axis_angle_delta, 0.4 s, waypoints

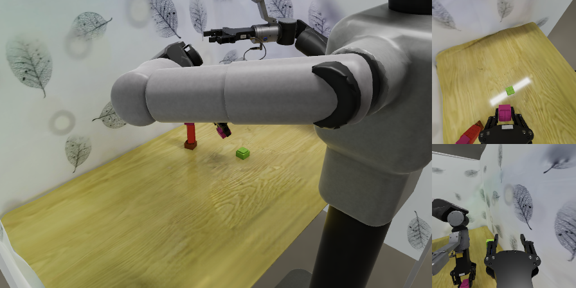R 586 -115 337, 47 88 -1, 88 -47 -1, 58. L 441 -27 105, -8 -45 -89, -95 29 -6, 31. Camera -182 620 632, 60 -59 -54, -70 -71 0

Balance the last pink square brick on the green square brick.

right position: 0.0 0.0 0.0; rotation: -0.70 -0.18 0.69 0.1; gripper: 5.8
left position: 0.1 1.4 5.8; rotation: -0.96 0.10 0.26 25.7; gripper: 2.5
